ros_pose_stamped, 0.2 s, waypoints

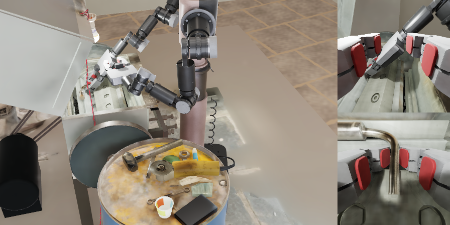R 635 -49 -40, 62 17 -77, 28 -96 1, 21. L 451 26 195, 40 -90 -17, -91 -41 0, 57. Base. Head 14 58. Camera 59 1994 1378, 3 -79 -61, -100 -4 0
right_pose: {position: {x: 0.6347, y: -0.0490, z: -0.0402}, orientation: {x: -0.930, y: -0.137, z: -0.339, w: 0.043}}
right_gripper: {position: 0.0209}
left_pose: {position: {x: 0.4510, y: 0.0258, z: 0.1954}, orientation: {x: 0.641, y: -0.416, z: 0.541, w: 0.352}}
left_gripper: {position: 0.0567}
base: {forward: 0.0000, left: 0.0000, turn_left: 0.000}
head: {pan: 0.245, tilt: 1.012}

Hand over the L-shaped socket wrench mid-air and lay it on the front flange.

right_gripper: {position: 0.0134}
left_pose: {position: {x: 0.4510, y: 0.0260, z: 0.1954}, orientation: {x: 0.641, y: -0.416, z: 0.541, w: 0.351}}
head: {pan: 0.244, tilt: 1.014}
